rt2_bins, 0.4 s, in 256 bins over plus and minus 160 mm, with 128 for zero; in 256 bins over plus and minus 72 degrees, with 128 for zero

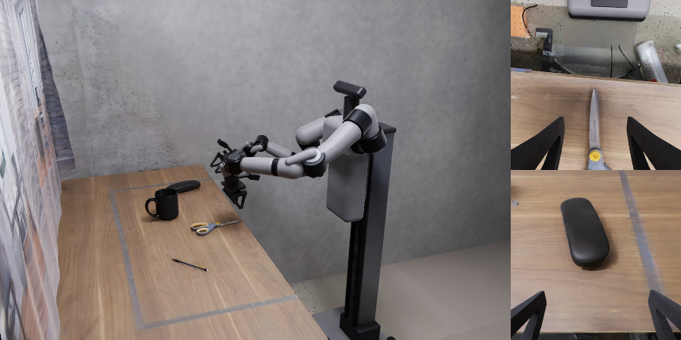R 441 -491 85, 89 -5 -46, -5 -100 1, 85. L 483 -64 83, -21 -1 -98, -4 100 0, 52. Base. Camera 1065 1532 845, -36 -87 -34, -92 38 0

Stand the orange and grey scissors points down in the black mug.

0 128 128 128 128 128 128 16 128 128 128 128 128 128 108 144 130 128
